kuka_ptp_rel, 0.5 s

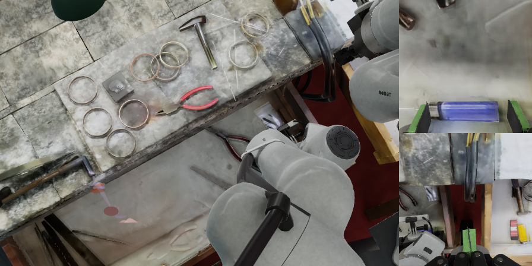R joints -7 -14 3 -167 4 162 -7, 385 -334 125, 18 0 -98, 0 -100 0, 0. L joints -66 61 2 -106 8 158 -74, 248 -160 -205, 2 18 -98, 5 -98 -18, 87. Camera 157 136 1275, 20 -11 -97, -49 -87 0

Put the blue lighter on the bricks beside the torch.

R: GRIP(0.0)
L: PTP_REL {A1 0.10, A2 -0.60, A3 0.27, A4 -2.00, A5 0.00, A6 1.48, A7 0.23}
L: GRIP(87.6)
